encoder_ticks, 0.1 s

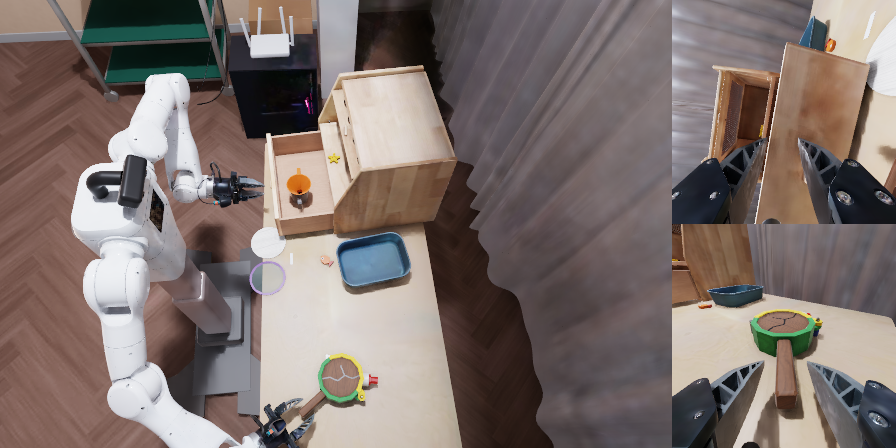R joints -97 -43 107 -52 29 -13 69, 400 -482 52, 75 54 -38, 58 -82 0, 51. L joints 56 -12 28 -127 -6 37 80, 289 243 136, 99 -6 -14, -15 -18 -97, 35. Camera 472 -586 1431, 5 46 -89, 100 -9 1
946,1560,3268,1452,2379,1901,2829,51,2686,1907,2367,606,1980,2466,2953,35

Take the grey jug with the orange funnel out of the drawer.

946,1560,3268,1452,2379,1901,2829,50,2727,1955,2278,511,2065,2506,2849,36
